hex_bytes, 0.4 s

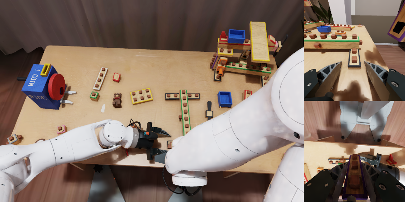R 84 716 158, 0 97 25, -100 0 -1, 31. L 70 821 237, 87 49 1, 1 1 -100, 59. Camera 829, 0 88 47, 100 0 0

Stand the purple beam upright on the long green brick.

800800800800800800FFF7FE80180A816817813FEE
